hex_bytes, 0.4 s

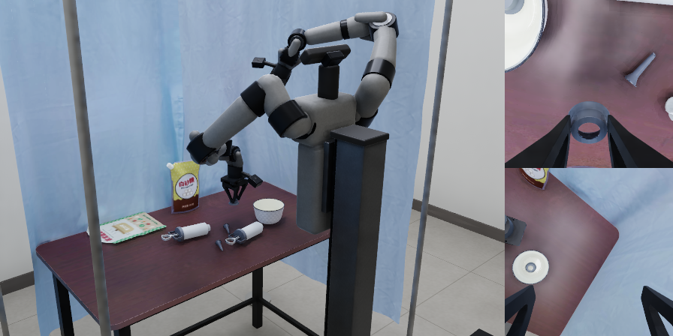R 69 423 1964, -35 84 41, 28 -33 90, 89. L -64 804 1869, -1 100 0, -55 -1 -83, 31. Camera 907, 0 34 94, 100 0 0

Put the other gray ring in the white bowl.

800800800800800800032AFB4897E4816814713FFF
